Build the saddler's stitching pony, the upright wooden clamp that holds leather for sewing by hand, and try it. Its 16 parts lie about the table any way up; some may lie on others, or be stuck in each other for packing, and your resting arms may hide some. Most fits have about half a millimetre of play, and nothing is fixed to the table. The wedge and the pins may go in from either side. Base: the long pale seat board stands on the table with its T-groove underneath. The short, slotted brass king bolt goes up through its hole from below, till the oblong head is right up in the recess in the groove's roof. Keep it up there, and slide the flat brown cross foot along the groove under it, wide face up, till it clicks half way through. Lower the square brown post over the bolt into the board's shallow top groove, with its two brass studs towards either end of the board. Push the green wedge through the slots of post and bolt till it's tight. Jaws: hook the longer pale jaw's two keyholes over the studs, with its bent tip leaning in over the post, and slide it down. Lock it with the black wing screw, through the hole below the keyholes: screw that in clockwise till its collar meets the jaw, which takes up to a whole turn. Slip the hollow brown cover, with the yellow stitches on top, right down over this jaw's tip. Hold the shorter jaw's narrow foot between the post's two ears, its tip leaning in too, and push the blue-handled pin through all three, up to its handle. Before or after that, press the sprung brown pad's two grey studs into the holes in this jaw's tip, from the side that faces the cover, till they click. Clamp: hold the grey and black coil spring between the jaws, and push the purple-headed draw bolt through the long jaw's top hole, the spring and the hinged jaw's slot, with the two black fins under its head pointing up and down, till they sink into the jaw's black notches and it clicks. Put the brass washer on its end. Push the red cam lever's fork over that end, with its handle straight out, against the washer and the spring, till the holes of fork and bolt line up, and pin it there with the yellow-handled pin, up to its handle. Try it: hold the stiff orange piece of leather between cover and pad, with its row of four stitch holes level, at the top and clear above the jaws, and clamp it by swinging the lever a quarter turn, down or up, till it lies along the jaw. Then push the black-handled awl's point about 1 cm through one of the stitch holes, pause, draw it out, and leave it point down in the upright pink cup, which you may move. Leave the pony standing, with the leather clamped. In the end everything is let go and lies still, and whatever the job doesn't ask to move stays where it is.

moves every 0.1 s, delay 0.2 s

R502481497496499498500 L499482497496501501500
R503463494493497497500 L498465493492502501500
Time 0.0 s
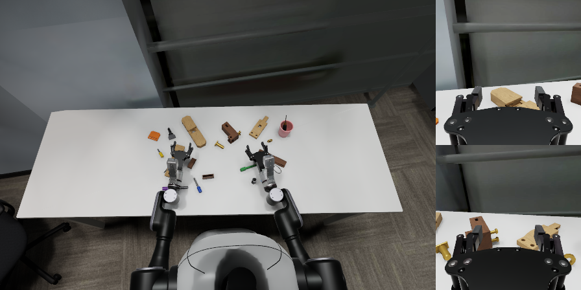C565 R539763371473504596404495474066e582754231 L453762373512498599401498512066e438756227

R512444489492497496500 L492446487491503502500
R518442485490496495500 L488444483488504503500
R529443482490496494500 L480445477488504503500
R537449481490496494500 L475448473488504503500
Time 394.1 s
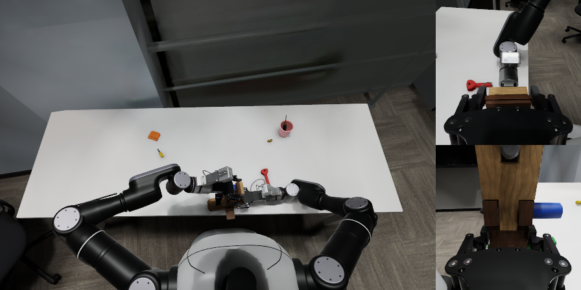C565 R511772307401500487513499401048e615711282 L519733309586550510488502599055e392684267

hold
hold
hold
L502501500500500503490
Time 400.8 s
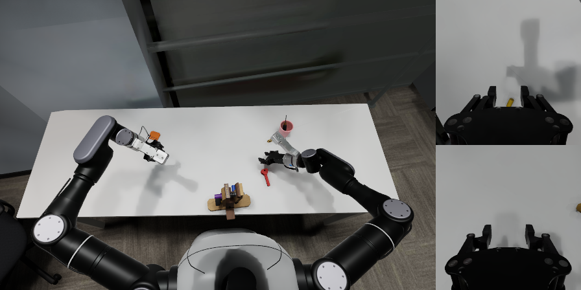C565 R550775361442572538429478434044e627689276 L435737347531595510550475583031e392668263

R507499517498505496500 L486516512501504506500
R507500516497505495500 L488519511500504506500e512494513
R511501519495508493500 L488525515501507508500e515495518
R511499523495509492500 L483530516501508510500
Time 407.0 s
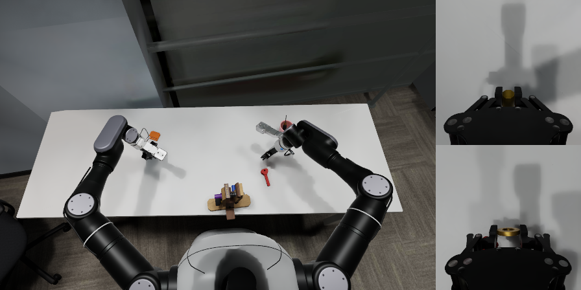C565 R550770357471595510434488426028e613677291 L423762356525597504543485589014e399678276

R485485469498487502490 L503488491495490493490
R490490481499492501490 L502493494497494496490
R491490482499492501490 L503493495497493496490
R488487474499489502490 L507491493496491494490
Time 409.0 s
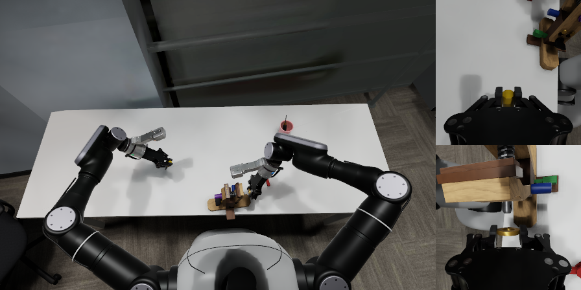C565 R527751308469590470511472405028e611661289 L450745339571571495475532591014e392675266

R499499502 L527497489485490491490
R499499502 L527497489485491491490
L529498490485491491490
L529499489484491491490
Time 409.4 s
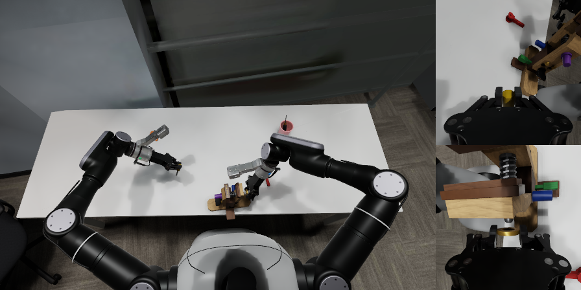C565 R526751308469590470511472405028e610661290 L459743335579560493468551580014e392677266

L529501490483492492490
L529501491483493492490
L530502492483494492490
L530503492483494492490
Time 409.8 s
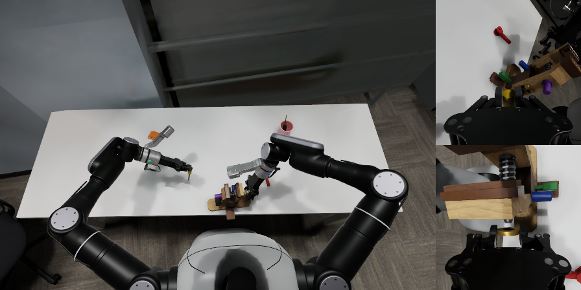C565 R526751308469590470511472405028e610661290 L471743332588547491467572561014e393680268

L530504493482495492490
L529505494482495492490e507519510
L528506497482495492490e509520511
L527506497482496491490
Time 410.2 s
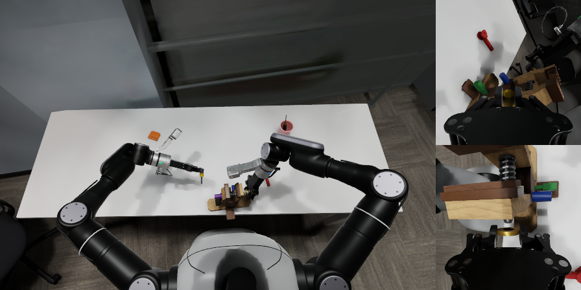C565 R526751308469590470511472405028e610661290 L484743330593534488473588539014e395685272

L516506498489498495490
L514506499490499497490
L515504501488498495490
L516505499489499495490
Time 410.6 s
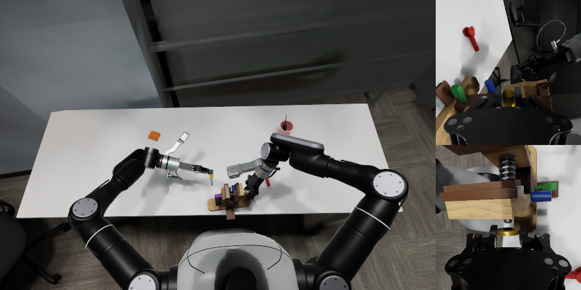C565 R526751308469590470511472405028e610661290 L493745329597521487481597518015e399691276

L512505500491499497490
L510504501492499498490
L508504501494499498490
L507505500495500498490
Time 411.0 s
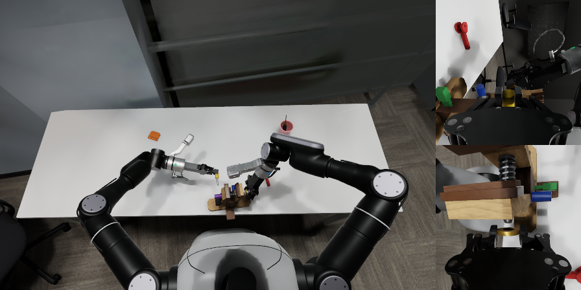C565 R526751308469590470511472405028e610661290 L497746329598515486486599506015e402693279

L506504500495500498490
L507504500495499498490
L507504501495499499490e508500507
L504503500496500499490e507497506
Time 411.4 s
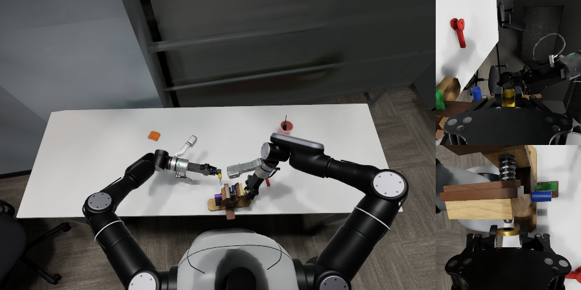C565 R526751308469590470511472405028e610661290 L501747330599510486490599498015e405695281

hold
hold
hold
hold
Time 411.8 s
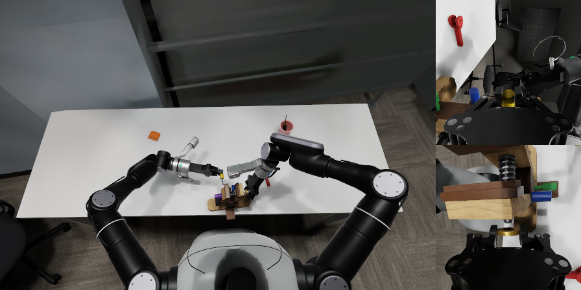C565 R526751308469590470511472405028e609661290 L501748329599509485491599496015e406695282

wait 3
R500500499499499499490
R500501498498499497490
R500501498
R500501498
R499500498
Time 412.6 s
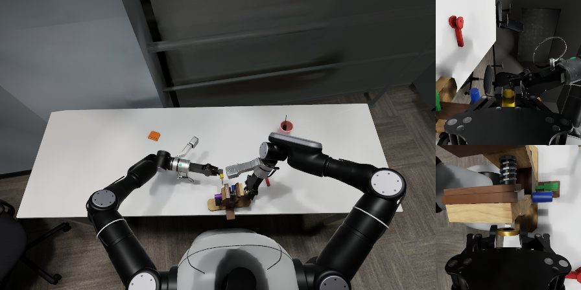C565 R526751308471591469511471405028e608661291 L501748330599509486490599496015e406695282

R498500499
R499501499
hold
hold
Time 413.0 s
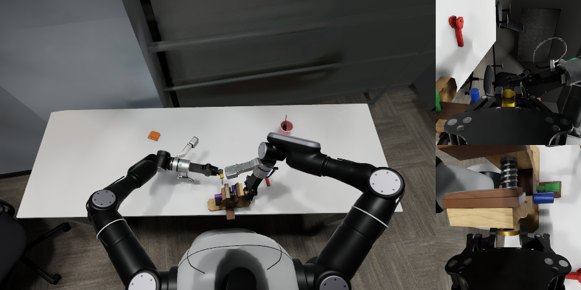C565 R525751308472591468511470405028e607660291 L501748330599509486490599496015e406695282

hold
R500500499
R499500499
R497500499
R495500499
R495500500
R495500500
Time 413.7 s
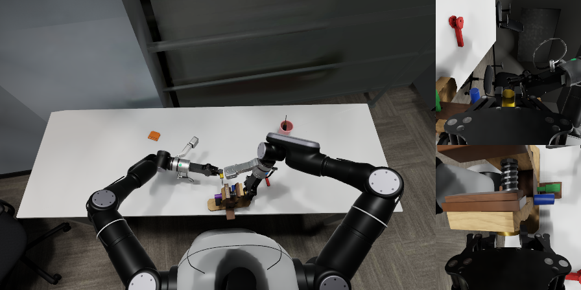C565 R524751307472590468511470405028e607661292 L501748330599509486490599496015e406695282

R495500500
R494500500
R494500500
R495500500
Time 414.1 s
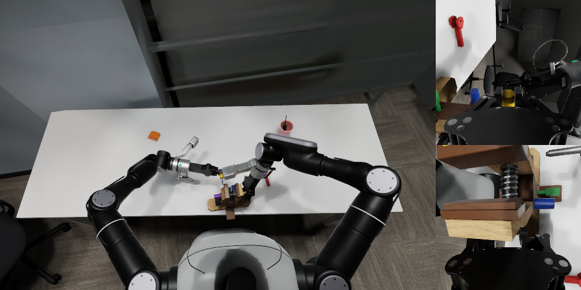C565 R522751307472590468511470405028e606661292 L501748330599509486490599496015e406695282

R497500500
hold
hold
hold
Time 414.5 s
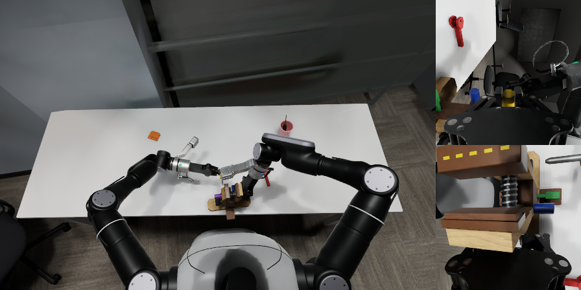C565 R521751307472590468511470405028e605661293 L501748330599509486490599496015e406695282

R500500500500500500514
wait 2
R500500500500500500494
R500500500500500500491
R500500500500500500493
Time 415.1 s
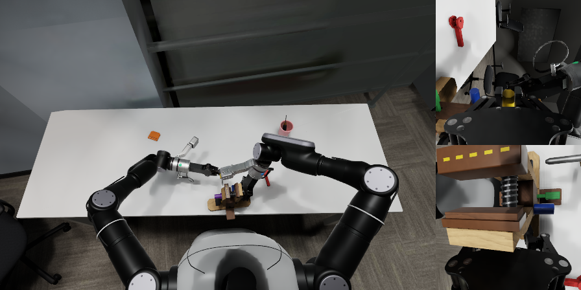C565 R521751307472590468511470405036e605661293 L501748330599509486490599496015e406695282

hold
hold
hold
hold
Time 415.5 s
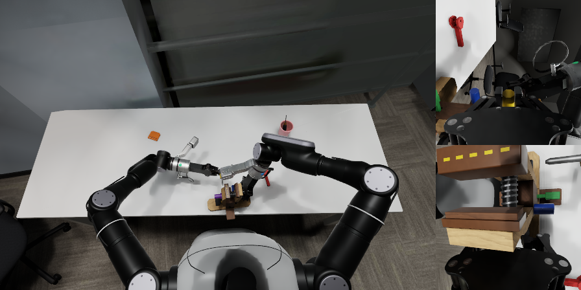C565 R521751307472590468511470405032e605660292 L501748330599509486490599496015e406695282

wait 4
R506483506
R511465511
R512473514505507503500
R510491511508513506500
R510502503508515507500
